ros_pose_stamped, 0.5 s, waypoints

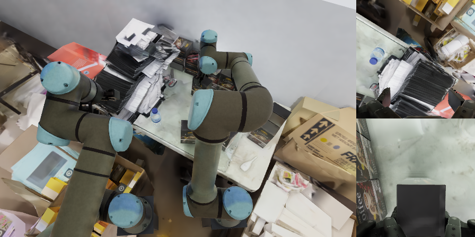R 662 -165 131, 0 0 -100, -70 71 0, 60. L 370 279 409, 46 2 -89, -1 100 2, 87. Camera -103 23 1041, 50 -3 -86, -6 -100 0
right_pose: {position: {x: 0.6617, y: -0.1646, z: 0.1310}, orientation: {x: 0.378, y: -0.926, z: 0.001, w: 0.001}}
right_gripper: {position: 0.0600}
left_pose: {position: {x: 0.3701, y: 0.2788, z: 0.4087}, orientation: {x: -0.001, y: 0.972, z: 0.008, w: 0.234}}
left_gripper: {position: 0.0872}

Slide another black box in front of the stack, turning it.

right_pose: {position: {x: 0.6730, y: -0.1821, z: 0.1329}, orientation: {x: 0.427, y: -0.904, z: -0.001, w: -0.001}}
right_gripper: {position: 0.0599}
